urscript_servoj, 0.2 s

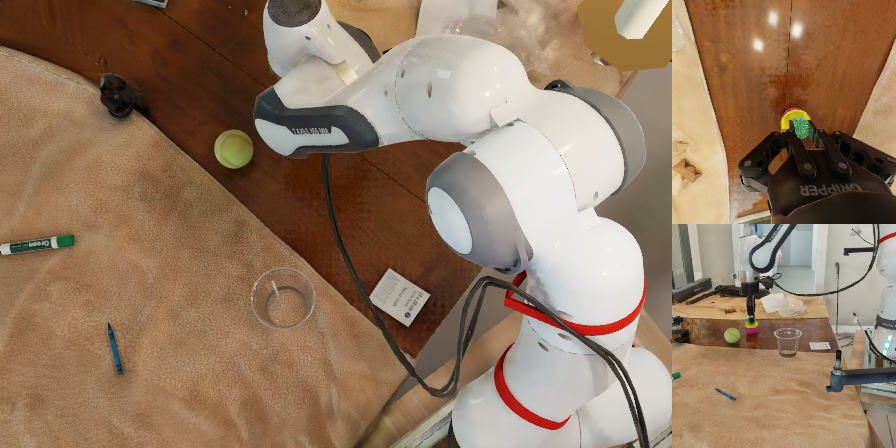R joints -24 26 20 -121 -14 143 -13, 572 -35 68, -3 0 -100, -33 94 1, 29. Camera 88 259 1393, 23 -16 -96, -59 -80 0
servoj([-0.4180, 0.4456, 0.3537, -2.1046, -0.2478, 2.4905, -0.2220])
rq_move(172)

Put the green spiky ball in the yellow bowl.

servoj([-0.4091, 0.4669, 0.3411, -2.1026, -0.2667, 2.5282, -0.2096])
rq_move(123)
